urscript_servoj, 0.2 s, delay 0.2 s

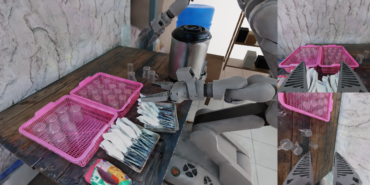R joints 89 -48 -138 -138 65 -61 -7, 578 -196 337, 69 -3 -72, 72 7 69, 82. L joints 127 -4 -9 -164 -6 16 -6, 348 265 269, 95 1 -32, 1 -100 -1, 119. Camera 150 787 681, 35 -72 -60, -90 -43 0
servoj([1.5489, -0.8354, -2.4050, -2.4118, 1.1337, -1.0672, -0.1285]) # right
rq_move(80) # right
servoj([2.2177, -0.0621, -0.1577, -2.8675, -0.0963, 0.2771, -0.0975]) # left
rq_move(2) # left

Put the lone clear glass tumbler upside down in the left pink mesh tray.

servoj([1.3894, -0.2684, -2.6034, -1.9083, 0.6650, -0.7499, 0.4501]) # right
rq_move(82) # right
